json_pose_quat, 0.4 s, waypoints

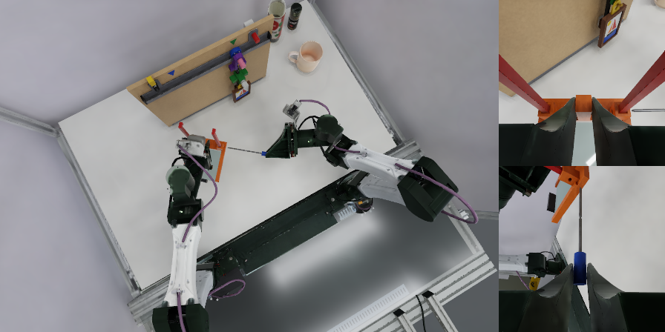R 258 -76 149, 44 88 -16, 37 -34 -86, 14. L 379 89 189, 73 -62 -28, -64 -77 1, 16. Camera 166 55 958, 10 -6 -99, -49 -87 1
{"right": {"position": [0.258, -0.076, 0.149], "rotation": [0.573, -0.762, -0.017, -0.302], "gripper": 0.014}, "left": {"position": [0.379, 0.089, 0.189], "rotation": [0.208, 0.754, -0.271, 0.561], "gripper": 0.016}}

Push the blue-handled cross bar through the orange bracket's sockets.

{"right": {"position": [0.260, -0.073, 0.158], "rotation": [0.582, -0.752, -0.024, -0.309], "gripper": 0.000}, "left": {"gripper": 0.000}}
